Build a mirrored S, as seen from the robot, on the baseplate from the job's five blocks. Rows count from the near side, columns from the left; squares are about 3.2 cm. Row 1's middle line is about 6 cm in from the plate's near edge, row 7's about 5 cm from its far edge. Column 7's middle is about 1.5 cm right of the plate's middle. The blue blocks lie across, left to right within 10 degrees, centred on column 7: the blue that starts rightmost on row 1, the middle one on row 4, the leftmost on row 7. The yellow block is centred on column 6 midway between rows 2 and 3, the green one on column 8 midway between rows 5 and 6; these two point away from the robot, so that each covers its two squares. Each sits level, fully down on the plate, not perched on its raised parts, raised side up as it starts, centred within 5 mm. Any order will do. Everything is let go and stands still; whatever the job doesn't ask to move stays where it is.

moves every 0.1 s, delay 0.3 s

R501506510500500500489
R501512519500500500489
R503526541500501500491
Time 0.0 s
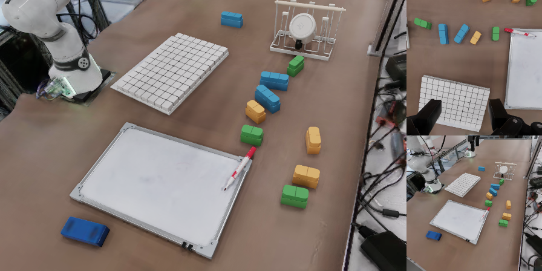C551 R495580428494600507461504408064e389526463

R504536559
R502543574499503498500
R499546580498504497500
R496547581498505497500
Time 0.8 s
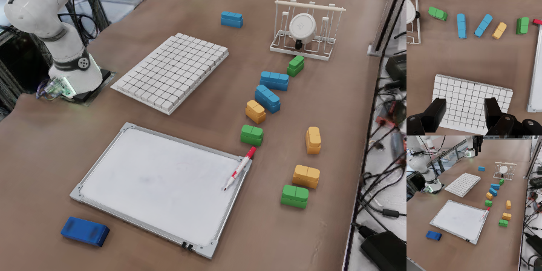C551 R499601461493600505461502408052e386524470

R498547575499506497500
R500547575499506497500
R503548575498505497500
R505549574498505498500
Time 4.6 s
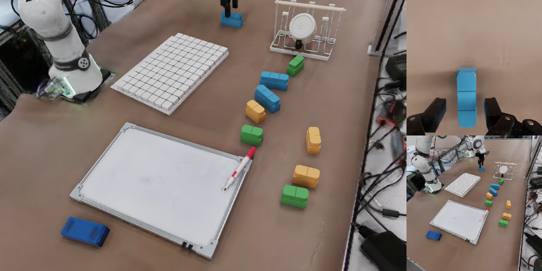C551 R510675557500600500452500412052e422552496

R501512501500499500500
R501519501
R501523501
R500521501
R499517500
R500510500
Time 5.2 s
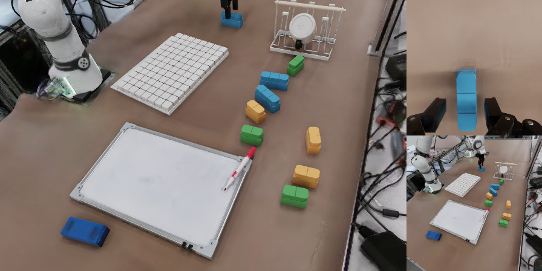C551 R510679557500600500452500412052e423553496

R500504500
R500502500500500500460
R500501500500500500460
R500501500500500500460
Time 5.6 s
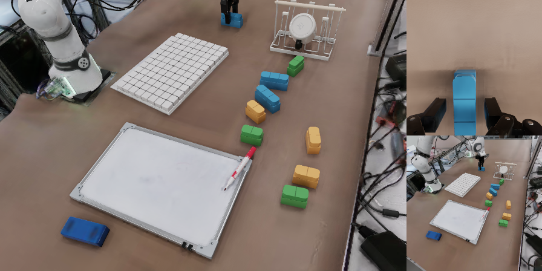C551 R509683557500600500452500412052e424555497

R500501500500500500460
R500501500500500500465
R500501500500500500470
R500490500500500500470
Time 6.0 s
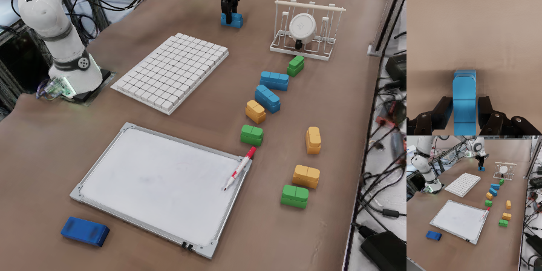C551 R509683557500600500453500412030e424555497

R500479500500500500470
R498462498
R495447495
R479446476499494502490
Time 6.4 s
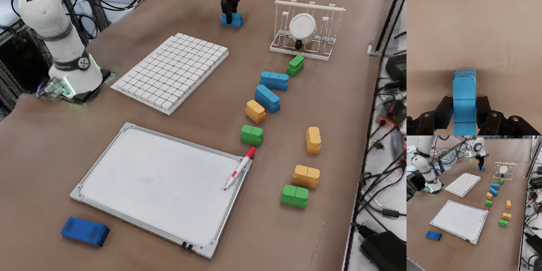C551 R510682557500600500452500412030e424554496

R465450459499488503490
R447465439500478504490
R435477424500470504490
R429486417500465504490
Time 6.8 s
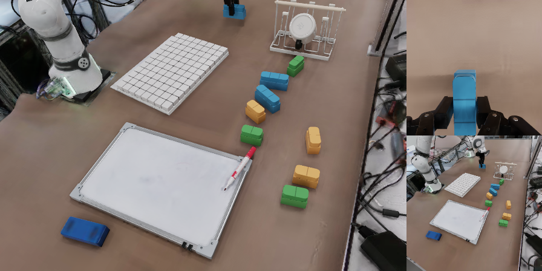C551 R512670555504600500457501410030e419548493

R427490416501462502490
R426492418501461502490
R426492419501461501490
R428491420501461500490
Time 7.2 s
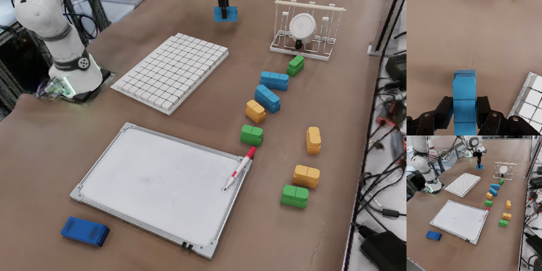C551 R499666533500600499490499401030e408536484

R430491420501461499490
R431491420501461499490
R432491420500461498490
R436493419500462498490
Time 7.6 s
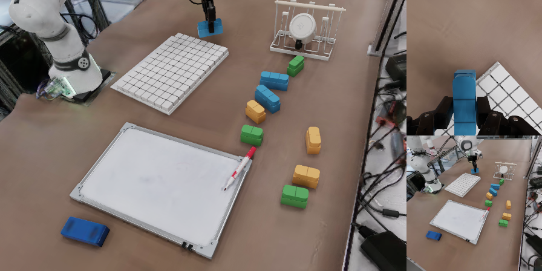C551 R483666510498600500531501405030e393527478

R439495419500463497490
R453502429500471497490
R466508440500479498490
R484514459501487498490
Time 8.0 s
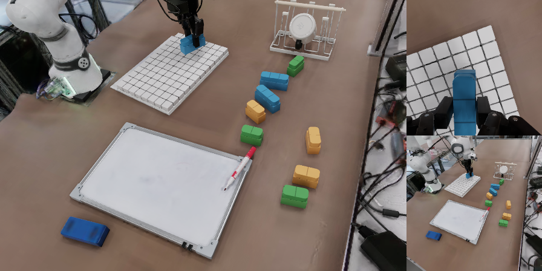C551 R467665486498600500567502426030e377522476

R498519473501492499490
R504518484500495499490
R506518489500496500490
R505515491
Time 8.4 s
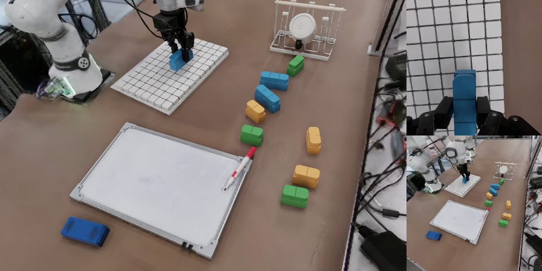C551 R461668471500600500579500439030e372521475

R506511491
R505506492
R503503493
R502502494
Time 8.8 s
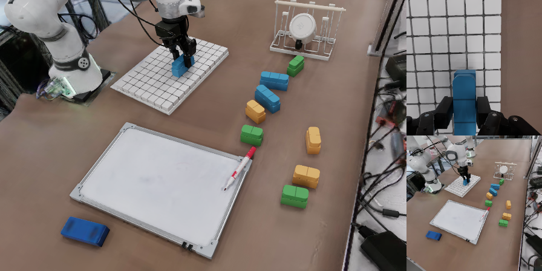C551 R462672470500600500581501442030e376522474

R501501494
R500501494
R500501494
R501502494
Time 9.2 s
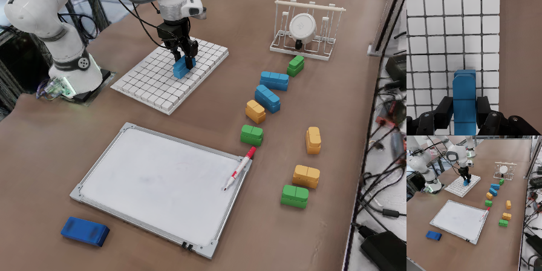C551 R463673469499600500581501442030e378522473

R501503496
R501502498
R501502500
hold
hold
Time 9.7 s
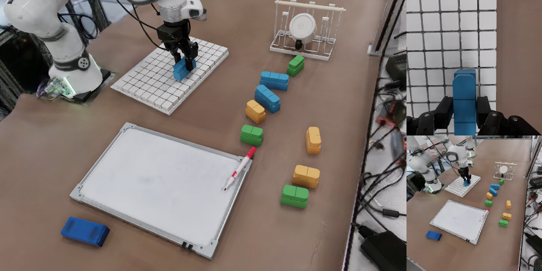C551 R463673467500600500581500442030e378522473

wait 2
R502501500
R504503500500499500490
R504504500
R503505500
R502505500
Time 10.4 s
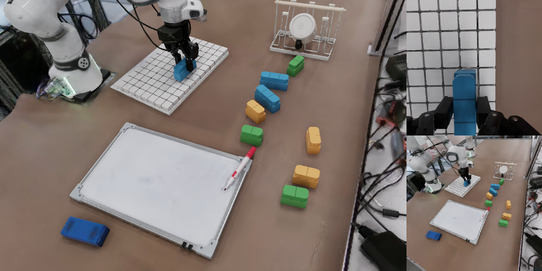C551 R463674467500600500581500442030e379523472

R502505500
R501504500
R501503501
hold
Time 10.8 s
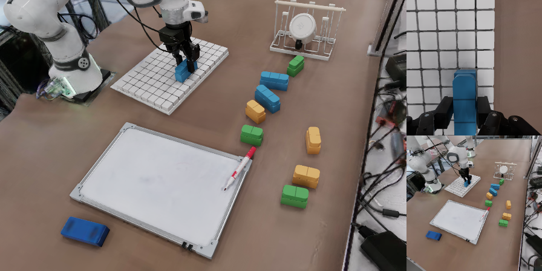C551 R464675467500600500582500442030e381523472

hold
hold
hold
R500501501
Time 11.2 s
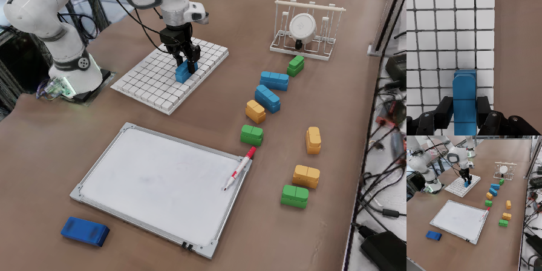C551 R464676467499600500582501442030e382523471

R500502500
hold
hold
hold
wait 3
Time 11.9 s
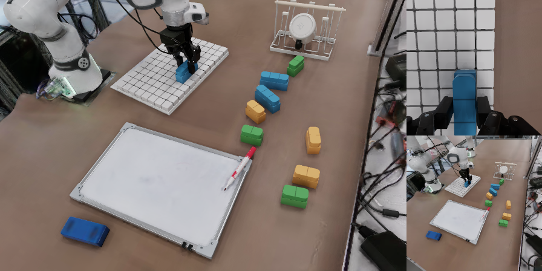C551 R464676467500600500582501443030e383523471

R500502501
R500505501
R500508500
R500510500
R499510500
R499509500
R500506500500501500518
R500503500500501500518
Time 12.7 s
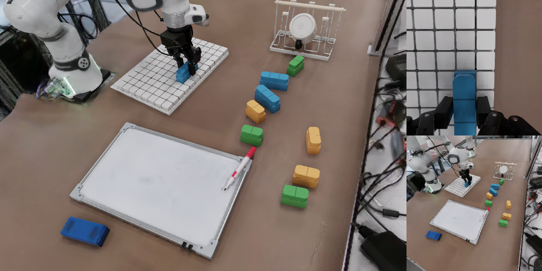C551 R464679467500600500582500443030e385524471

R500502500500501500518
R500501500500501500512
R500489500500501500505
R500476500
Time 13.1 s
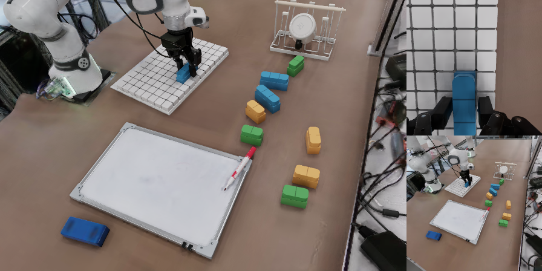C551 R464680467500600500583501444043e386524470

R501459497500502500500
R500445495
R511446477500512501500
R523453460501521501500
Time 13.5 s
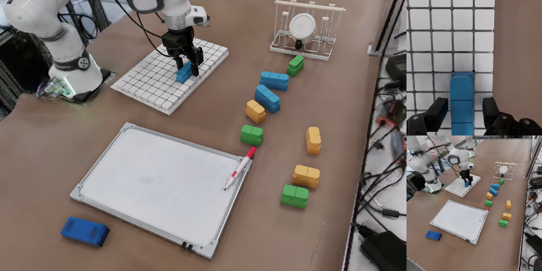C551 R466677466501600500582500443048e384524471

R535470442502535501500
R543485432502544502500
R549498429503549503500
R554506428503550504500
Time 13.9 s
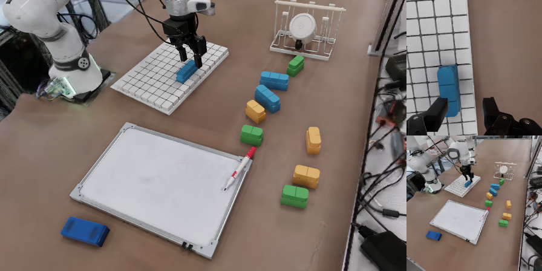C551 R473663456503600498572497431048e380523470

R557510428503551504500
R559510427502551504500
R559509427502551504500
R560508428502551504500
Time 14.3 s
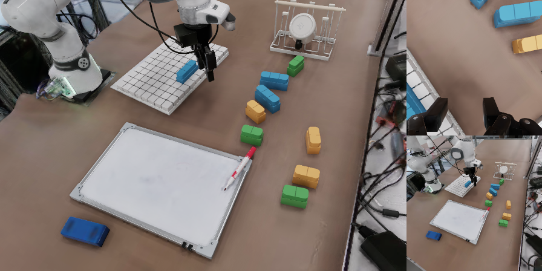C551 R488661433504600499529498404048e390527463

R556511431502545503500
R553515436503539503500
R539522454503525503500
R527527469503514502500
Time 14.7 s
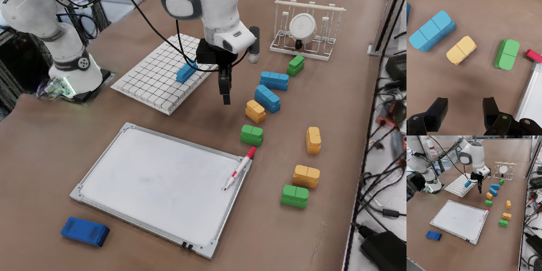C551 R503662409503600498479498402048e405536453

R516525485503506502500
R509519494503502502500
R507511500503501501500
R505505502503500501500
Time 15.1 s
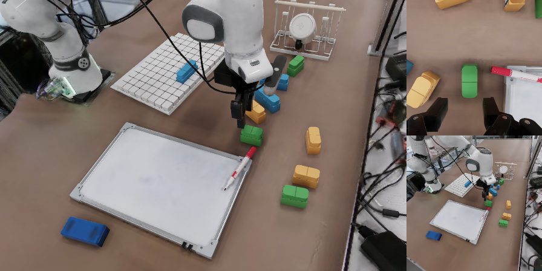C551 R512670394501600497460498408048e415547447

R504500505503500501500
R503498506503500501500
R502497508503500501500
R501497508503500501500
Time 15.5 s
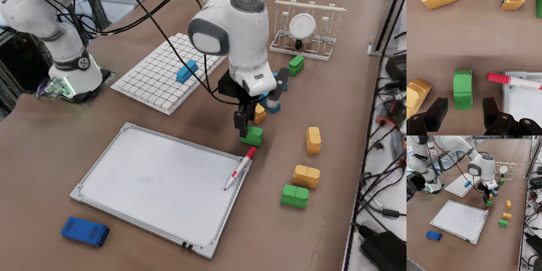C551 R513674391501600498460498408048e418551444

R501497509503500501500
R501497509503500501500
R501501507
R501505505
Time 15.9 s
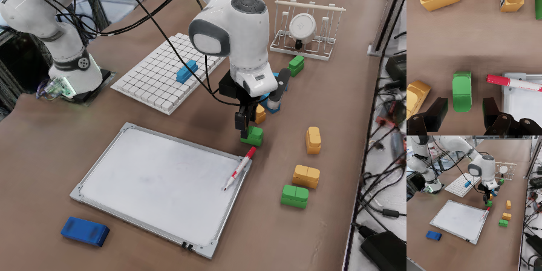C551 R513674391501600498459498409048e418551444

R500506503
R500505501
R500502501
hold
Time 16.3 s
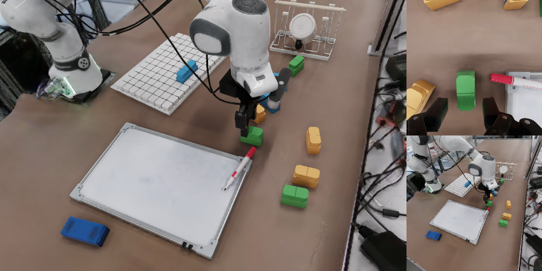C551 R513675393500600500459500409048e419551444

hold
hold
hold
hold
hold
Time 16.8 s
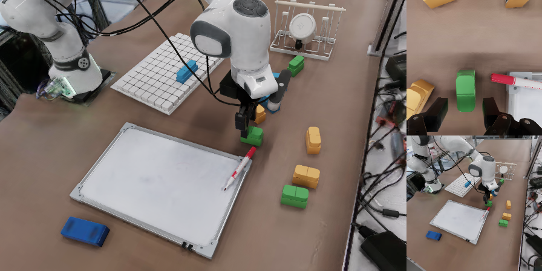C551 R513675393500600500459500409048e419552444

hold
hold
hold
R501507500
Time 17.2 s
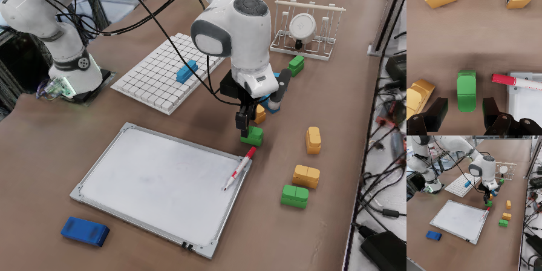C551 R513675393500600500460500408048e419552445

R503514501
R503520500
R504524500
R504521499
R505517498
R506510497
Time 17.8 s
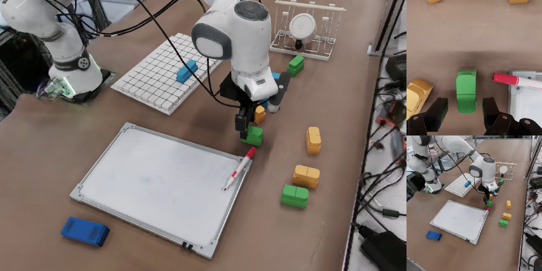C551 R512679394498600501460500408048e420553444

R506505497
R507503497499500497460
R506502497499500497460
R506502497499500497460
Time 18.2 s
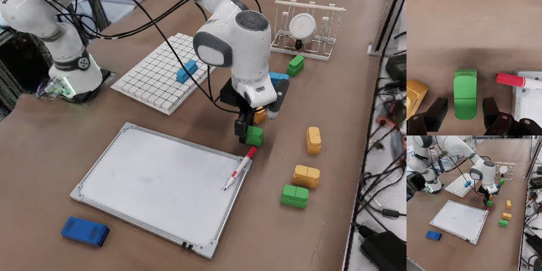C551 R512683394497600501460500408048e422555444

R506502497499500497462
R504503498499500498470
R502503499500500499471
R501491500500500499471
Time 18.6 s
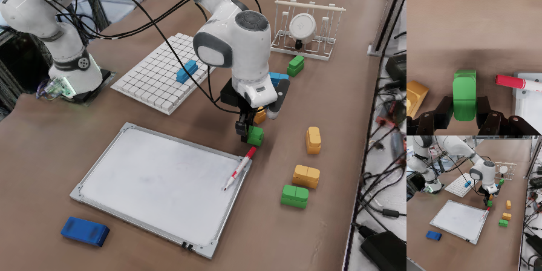C551 R513683393499600501460500408030e422556444

R500479500
R497461503
R493445507
R473443526501501501490
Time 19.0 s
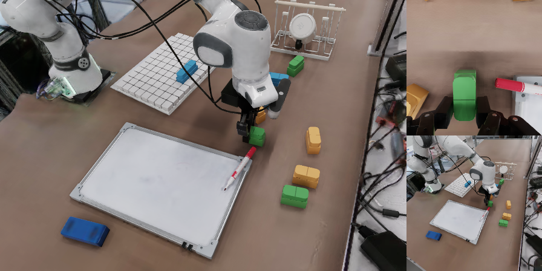C551 R514683393500600500460500408030e421555444

R453448546501503502490
R433464566502505503490
R420476579501507504490
R415483583500508503490
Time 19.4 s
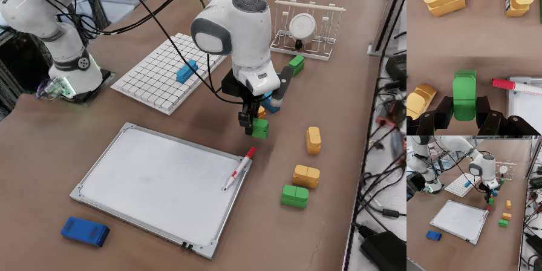C551 R514670395503600499460500408030e416548447

R413487582499509502490
R412487579499509501490
R412487577498509500490
R412487575498509500490
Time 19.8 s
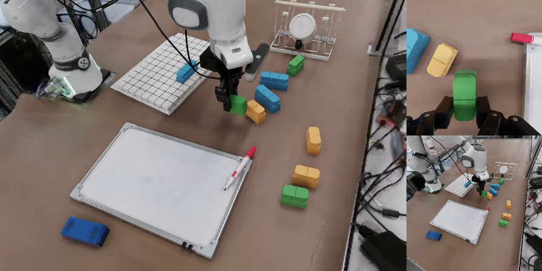C551 R497666417500600502455502411030e403535456

R413487575497509500490
R415487574497509500490
R416487572496508499490
R418488570496508499490
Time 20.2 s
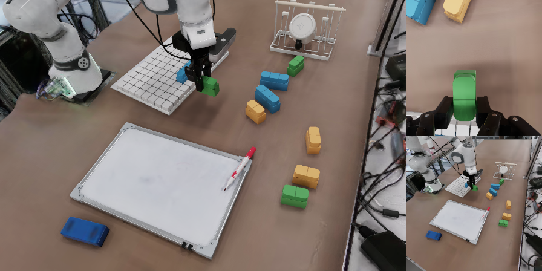C551 R476665439499600504448502415030e386525465

R419490568496508499490
R431496558497507498490
R442501547497506498490
R466510523498504498490
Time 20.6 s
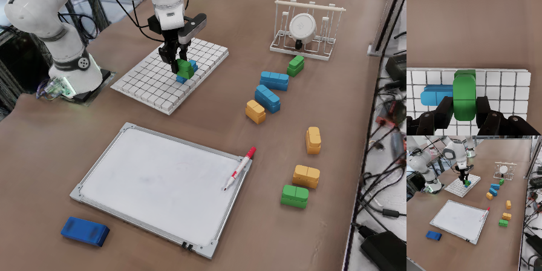C551 R455664462497600503443501418030e366521473

R487517505498502498490
R499519494
R503519492499501500490
R503516491
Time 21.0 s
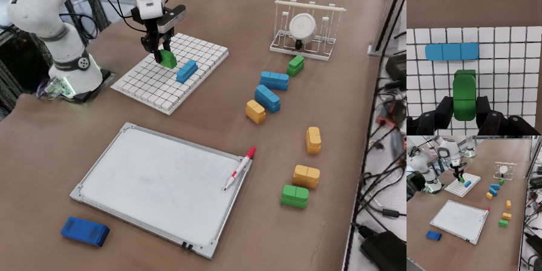C551 R444666473499600501442501419030e355521476

R502513491
R501507492
R501503493
R500501493
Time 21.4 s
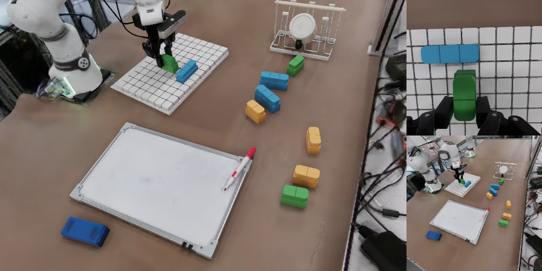C551 R445670472500600502441502419030e359521476

R500500493
R499500493
R499500493
R499501493
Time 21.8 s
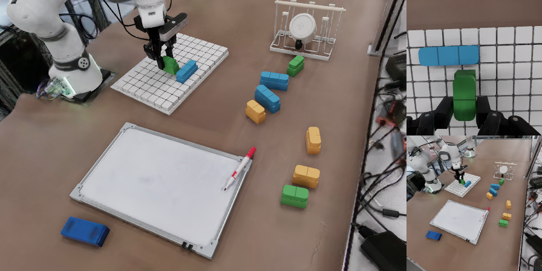C551 R446671472500600502441502419030e361521475

R500502495499498501490
R500502497
hold
hold
hold
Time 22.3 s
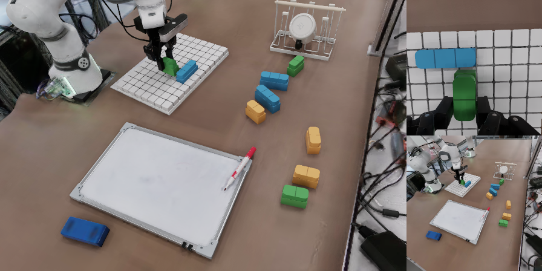C551 R446671470500600501442501419030e362521475

hold
hold
hold
R498503500
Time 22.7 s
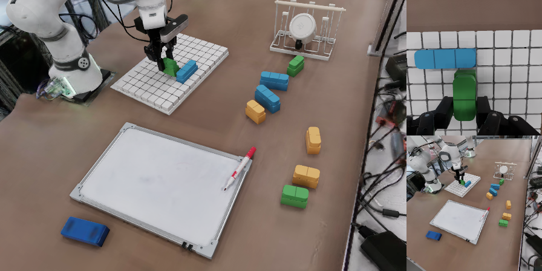C551 R446672470499600501442500418030e363521475

R497506500
R499508499
R501508499
R502508498
R502507498
R502506499
R502505499
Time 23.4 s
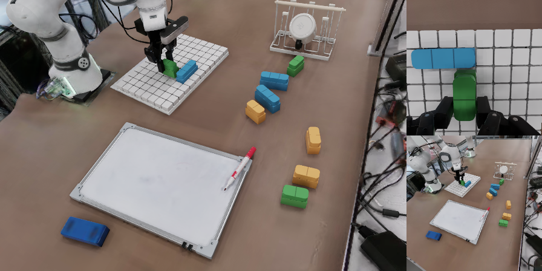C551 R446674470499600501442500418030e365521475

R502504500
R502503500
R502502500
R502502500
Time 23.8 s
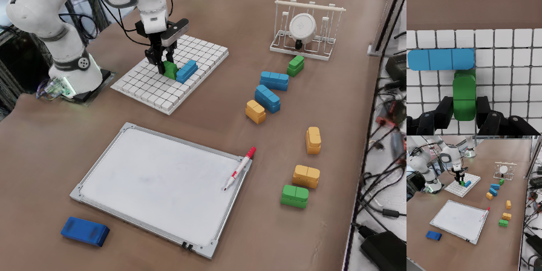C551 R446675470499600501442500418030e367521474

R501502500
R501502500
R501503500
R500504500
R500503500
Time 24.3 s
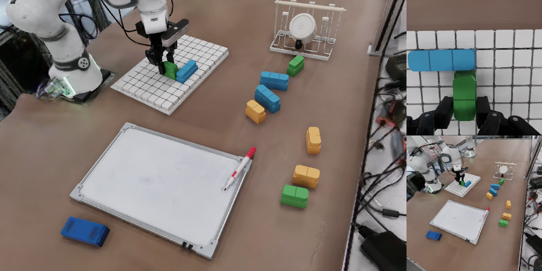C551 R446675470499600501442500418030e367521474

hold
hold
hold
hold
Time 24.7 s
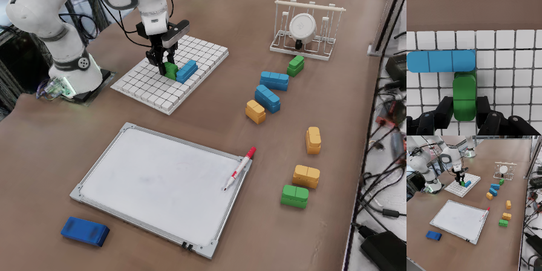C551 R446676470499600501442500418030e368521474

hold
R500502500
R500505500
R500508500
R499510500
R499510500
R499509501
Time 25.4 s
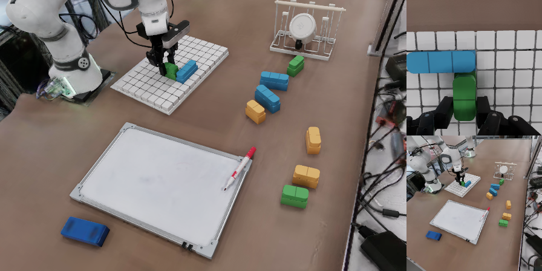C551 R447677470500600501442500418030e370521474

R499506501500500500519
R499504501500500500519
R499502501499500500519
R500501501499500500513
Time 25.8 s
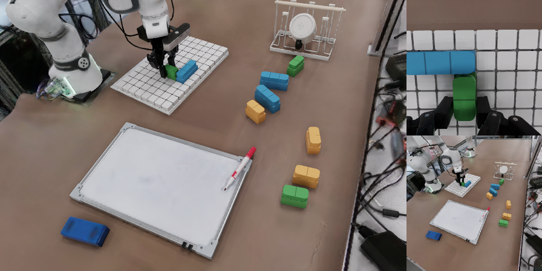C551 R447679469499600501443500418030e372521474

R500489501500500500506
R500478501
R502461501
R502446501
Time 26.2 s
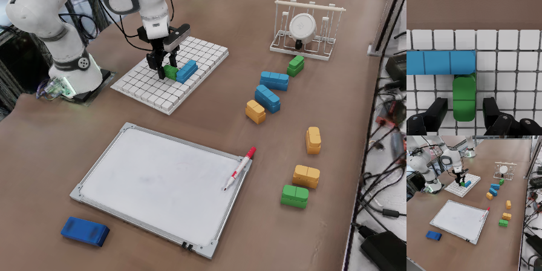C551 R447679469499600500444500417048e372521474

R523446498500500500500
R543453496501499500500
R563470494501497501500
R576486491501495502500
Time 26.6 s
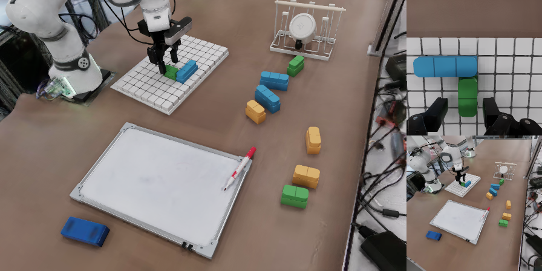C551 R451669468500600499444500417048e367521474

R585500490501493504500
R590509489501493505500
R594513490501492505500
R596513490501492505500
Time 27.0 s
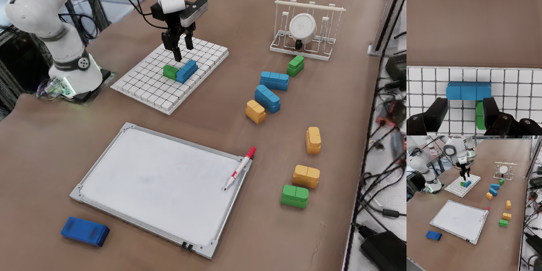C551 R471659466505600499446502416048e372522473

R596511490501492505500
R597509491501492505500
R597508491501492504500
R598508491501492504500
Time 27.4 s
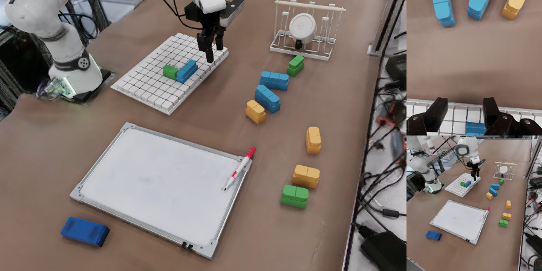C551 R498661461504600499452501412048e395529468

R591513491501493503500
R585517490501494503500
R561524490500495503500
R540528491500495503500
